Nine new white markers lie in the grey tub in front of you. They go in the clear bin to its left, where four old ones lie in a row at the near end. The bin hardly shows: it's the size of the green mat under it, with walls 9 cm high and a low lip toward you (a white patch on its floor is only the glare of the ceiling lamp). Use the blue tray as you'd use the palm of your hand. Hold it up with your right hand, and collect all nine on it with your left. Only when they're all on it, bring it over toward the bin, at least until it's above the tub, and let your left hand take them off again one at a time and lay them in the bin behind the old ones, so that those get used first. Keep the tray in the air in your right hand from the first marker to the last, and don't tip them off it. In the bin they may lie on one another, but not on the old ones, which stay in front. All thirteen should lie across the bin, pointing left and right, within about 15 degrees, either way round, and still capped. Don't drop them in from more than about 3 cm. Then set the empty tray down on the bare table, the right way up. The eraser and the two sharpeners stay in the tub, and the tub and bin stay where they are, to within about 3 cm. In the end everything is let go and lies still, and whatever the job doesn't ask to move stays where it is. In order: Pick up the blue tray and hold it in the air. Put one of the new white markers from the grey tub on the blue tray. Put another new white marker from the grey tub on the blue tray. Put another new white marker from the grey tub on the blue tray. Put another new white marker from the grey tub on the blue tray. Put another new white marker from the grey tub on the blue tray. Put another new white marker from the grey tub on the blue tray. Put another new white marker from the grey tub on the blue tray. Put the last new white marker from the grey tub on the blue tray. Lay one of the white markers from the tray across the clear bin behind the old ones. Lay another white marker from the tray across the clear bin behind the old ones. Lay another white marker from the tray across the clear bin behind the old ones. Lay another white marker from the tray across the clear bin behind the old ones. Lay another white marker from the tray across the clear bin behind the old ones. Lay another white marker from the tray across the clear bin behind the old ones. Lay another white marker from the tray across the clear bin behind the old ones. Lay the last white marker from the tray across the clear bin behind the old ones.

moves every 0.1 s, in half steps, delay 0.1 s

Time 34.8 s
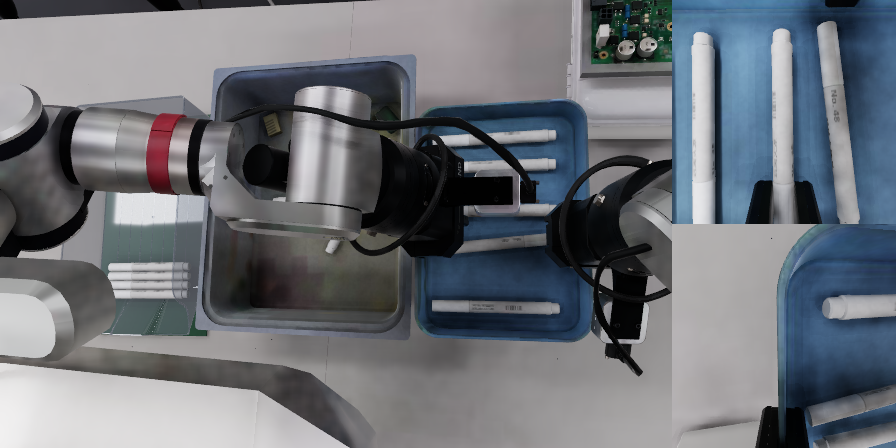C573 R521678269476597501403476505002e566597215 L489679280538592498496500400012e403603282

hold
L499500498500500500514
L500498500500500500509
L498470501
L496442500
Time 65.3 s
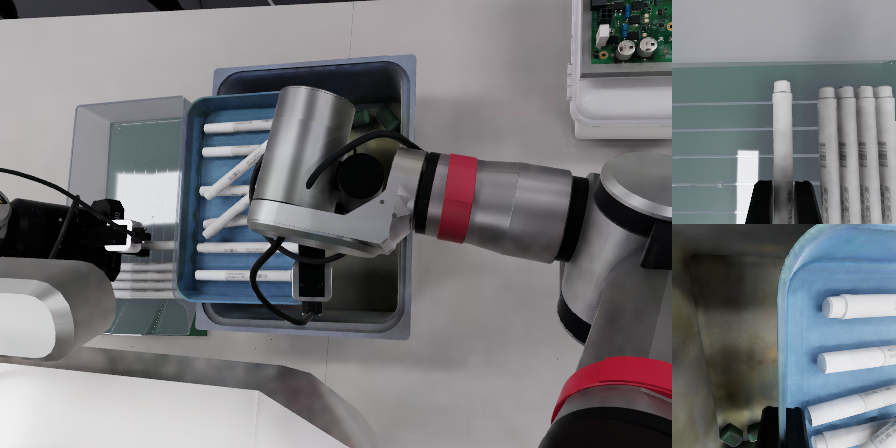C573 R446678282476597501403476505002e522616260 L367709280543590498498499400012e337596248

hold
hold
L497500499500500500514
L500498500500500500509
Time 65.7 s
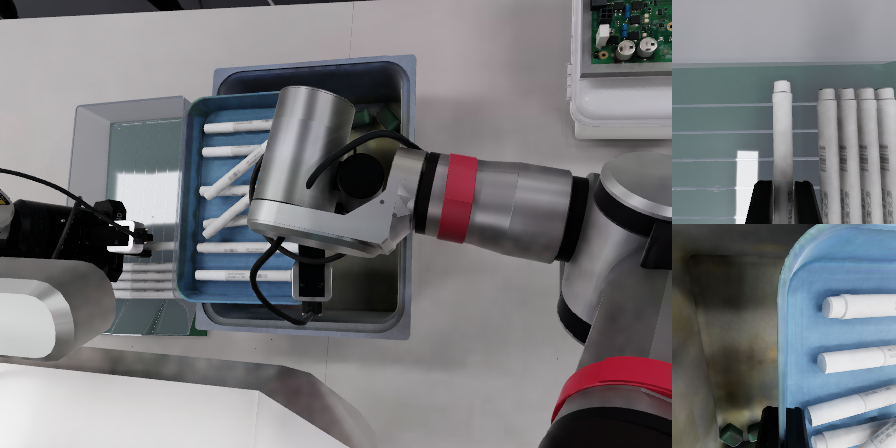C573 R446678282476597501403476505002e522616260 L368710279544590498498499400014e337596248

L500472500
L502446499
L517418504500494500500
L533398509500488500500
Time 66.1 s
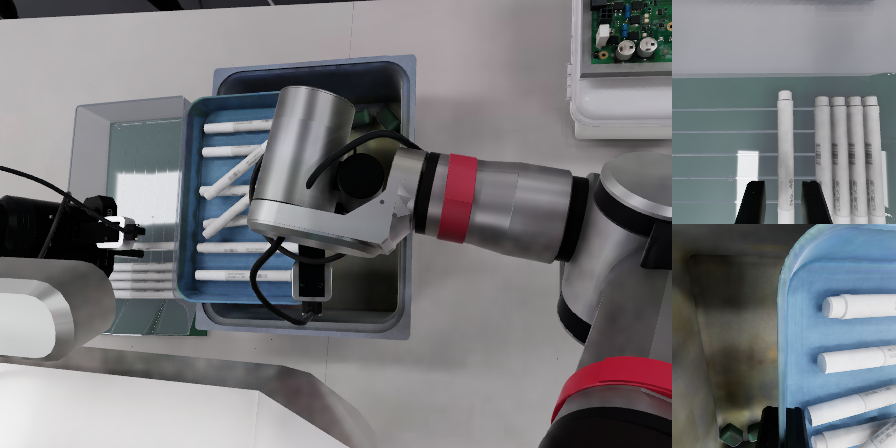C573 R446678282476597501403476505002e522616260 L369702280544590499500499400022e335589248

L555396521503478501500
L560416522501472502500
L547444512502480499500
L536462510503484501500
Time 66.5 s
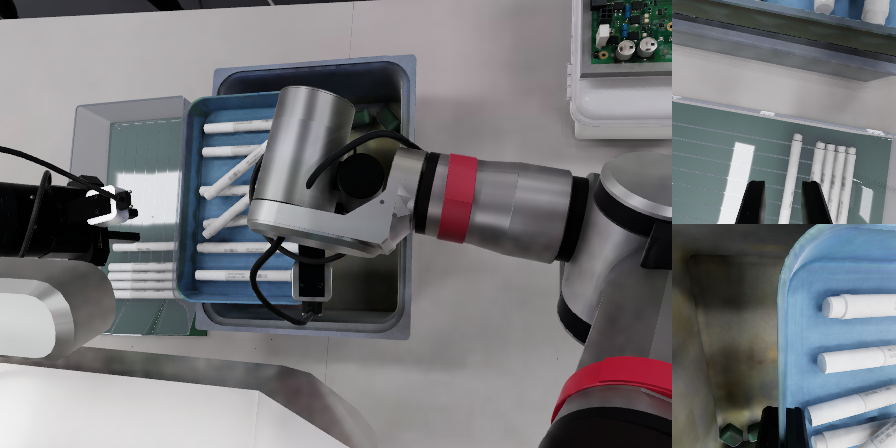C573 R446678282476597501403476505002e522616260 L379683283543590507518499402022e331572251

L541466512500482500500
L530474512502490499500
L531474507500490500500
L539466513500480500500
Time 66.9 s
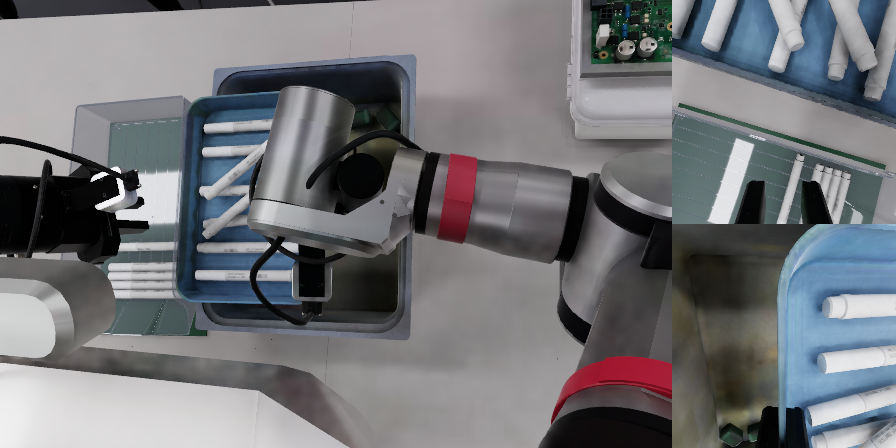C573 R446678282476597501403476505002e522616260 L385677285541590512530499405022e331568254

L562456523502476499505
L551466517503480501505
L571456522502476499500
L592450529500472500500
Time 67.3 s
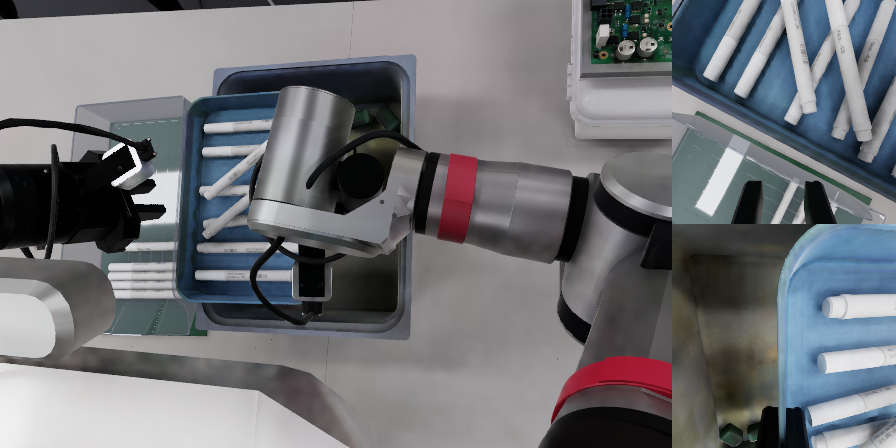C573 R446678282476597501403476505002e522616260 L396669289537591519547499412025e332569254

L612446534504478499500e527570532
L595464530503490497500e532570533
L578484524
L540494515
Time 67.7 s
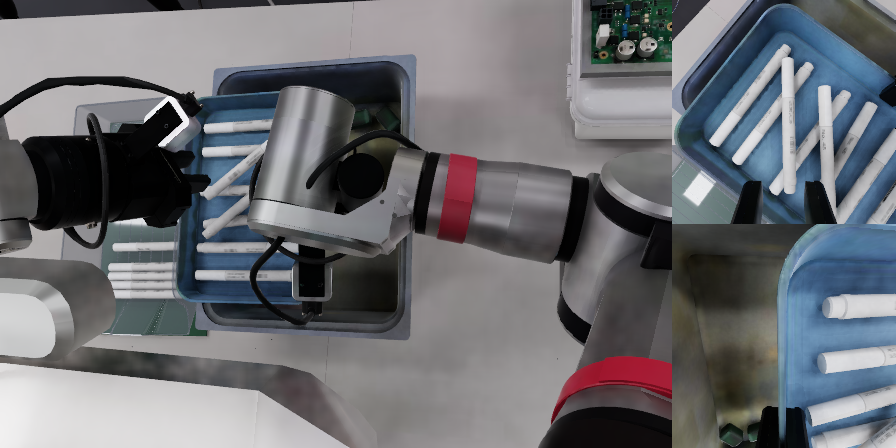C573 R446678282476597501403476505002e522616260 L415662294534591524559500419026e337580260

L515494505
hold
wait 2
L515522511
L529546519
